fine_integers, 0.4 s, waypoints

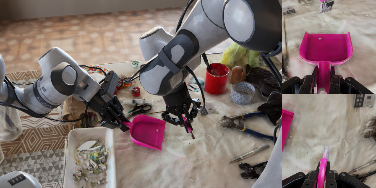R 437 -210 74, -19 -34 -92, 9 -94 33, 11. L 512 -12 44, -23 -63 -74, -94 34 0, 28. Camera -349 82 887, 76 -13 -63, -17 -99 0
43726,-20983,7444,27777,726,-2877,1095,51247,-1210,4421,14307,-20359,5458,2763

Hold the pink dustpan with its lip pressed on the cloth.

46171,-16912,7578,27814,-1415,-2919,33,51019,-905,4308,14569,-20694,5118,30
